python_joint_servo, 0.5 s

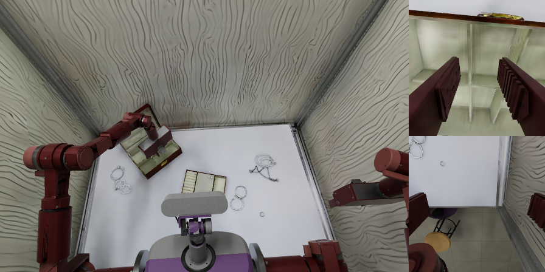R joints 133 108 -107 -109 15 -84 158, 183 -482 410, 2 1 -100, -1 -100 -1, 92. L joints 120 -93 -101 -67 11 -49 -57, 556 188 83, 0 0 -100, -67 74 -1, 33. Camera 52 -20 1142, 48 -2 -87, -6 -100 -1
right.servo_j([2.316, 1.882, -1.876, -1.911, 0.262, -1.463, 2.765])
right.gripper.move(0.092)
left.servo_j([2.102, -1.625, -1.757, -1.165, 0.186, -0.859, -0.988])
left.gripper.move(0.033)

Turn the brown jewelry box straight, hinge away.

right.servo_j([2.310, 1.881, -1.875, -1.905, 0.262, -1.465, 2.767])
left.servo_j([2.162, -1.648, -1.750, -1.136, 0.182, -0.824, -0.998])
left.gripper.move(0.015)
